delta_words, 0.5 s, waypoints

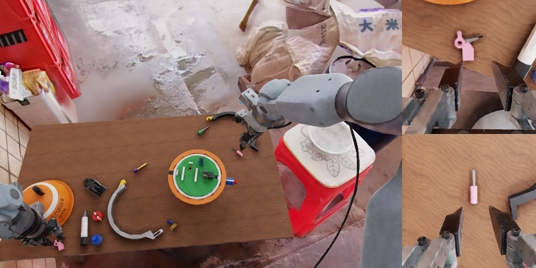R 157 863 445, -14 99 2, 73 9 68, 30. L -439 879 128, 4 99 -11, 89 2 46, 31. Camera 1381, 0 87 50, 100 0 0

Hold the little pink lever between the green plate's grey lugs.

R right 0 tipaway 0 close 1 L left 10 near 4 tipnear 1 ccw 1 open 1
